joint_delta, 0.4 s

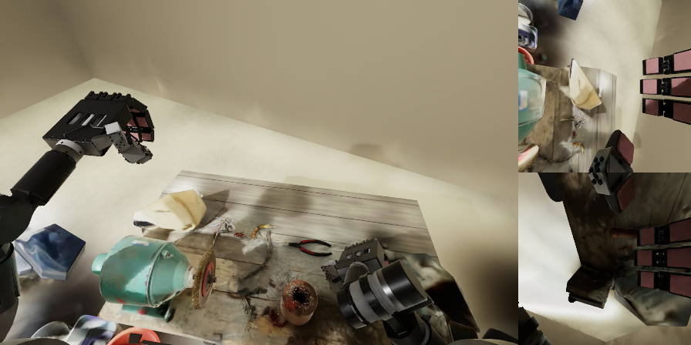R joints 120 -90 -133 -103 -33 105 11, 369 -310 88, 11 20 -97, 23 -96 -17, 56, tips -26 91 162, -25 148 174, -32 170 151, -28 190 124. L joints 43 68 100 120 -15 -67 162, 603 298 439, 43 -84 -33, -82 -51 25, 65, tips -26 -97 159, -18 -165 176, -26 -185 150, -24 -204 122. Torso joints 125. Base. Camera 109 1 843, 71 0 -71, 0 -100 0

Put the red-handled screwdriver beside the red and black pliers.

R448490435592315464611499t500500500i500500500m500500500r500500500 L500500500500500500500499t500500500i500500500m500500500r500500500 B500500500
